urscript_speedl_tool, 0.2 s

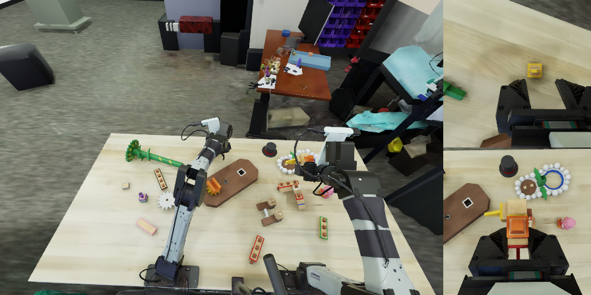R 335 604 384, 2 77 64, 100 0 -3, 31. L -13 808 634, -11 86 50, 96 -4 27, 57. Camera 865, 2 78 63, 100 -2 0

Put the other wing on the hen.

speedl(in_tool([0.000, 0.000, 0.000, 0.00, 0.00, 0.00]), a=5) # right
rq_move(255) # right
speedl(in_tool([0.001, 0.001, 0.000, 0.00, 0.02, 0.00]), a=5) # left
rq_move(97) # left
